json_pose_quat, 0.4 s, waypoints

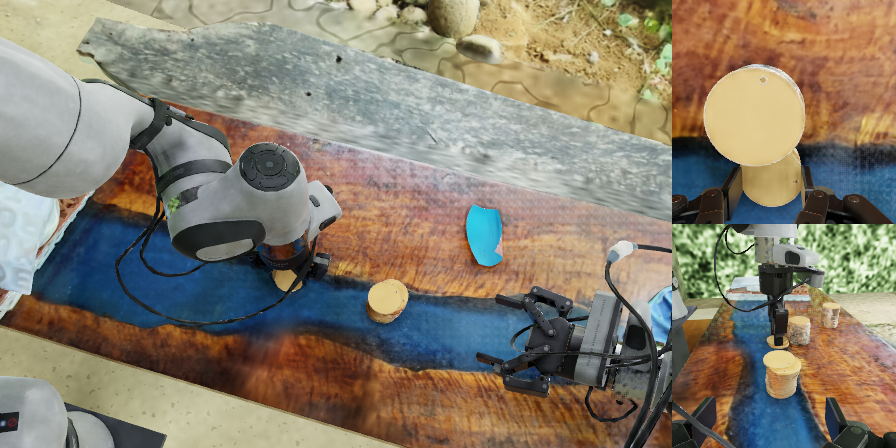R 341 -245 121, 12 94 -31, 99 -13 0, 89. L 367 70 22, -2 -1 -100, 9 -100 0, 51. Camera 59 -101 978, 40 12 -91, 28 -96 0
{"right": {"position": [0.341, -0.245, 0.121], "rotation": [0.388, -0.609, -0.535, -0.439], "gripper": 0.089}, "left": {"position": [0.367, 0.070, 0.022], "rotation": [0.003, 0.999, 0.045, -0.008], "gripper": 0.051}}

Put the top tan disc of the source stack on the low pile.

{"right": {"position": [0.341, -0.245, 0.122], "rotation": [0.388, -0.608, -0.536, -0.439], "gripper": 0.090}, "left": {"position": [0.369, 0.069, 0.020], "rotation": [-0.003, 0.999, 0.040, -0.002], "gripper": 0.040}}
